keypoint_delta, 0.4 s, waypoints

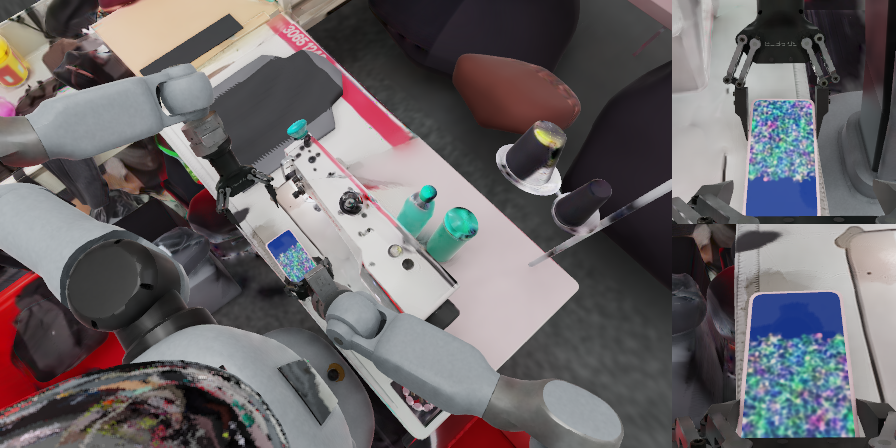R -88 954 246, -39 75 53, 80 0 60, 75. L -167 837 329, 40 74 -54, -81 0 -59, 91. Camera 1069, 0 94 35, 100 0 0

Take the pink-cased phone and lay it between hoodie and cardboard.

R487424509514498512481497492 L500500500496500498504500503
